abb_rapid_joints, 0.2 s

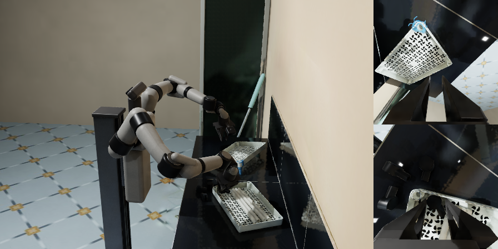R joints -54 35 -63 -100 -3 10 -74, 445 14 31, -25 33 -91, 79 61 0, 41. L joints -69 76 -60 -129 -4 70 -80, 424 295 174, 3 13 -99, -89 -44 -8, 25. Torso joints 577. Base. Camera 500 -1552 925, -14 93 -34, 99 15 0
T_ROB_R: MoveAbsJ [-54.4,34.9,-63.5,-100.1,-2.7,10.4,-74.5], vmax, fine, tool0;
T_ROB_R: g_MoveTo 41.5;
T_ROB_L: MoveAbsJ [-68.8,75.8,-60.5,-128.9,-3.8,70.0,-79.8], vmax, fine, tool0;
T_ROB_L: g_MoveTo 25.0;
Set_torso [577.4];
Set_base [0.0,0.0,0.0];

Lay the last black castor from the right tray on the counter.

T_ROB_R: MoveAbsJ [-54.4,34.7,-63.5,-100.0,-2.9,10.6,-74.5], vmax, fine, tool0;
T_ROB_R: g_MoveTo 30.0;
T_ROB_L: g_MoveTo 25.2;
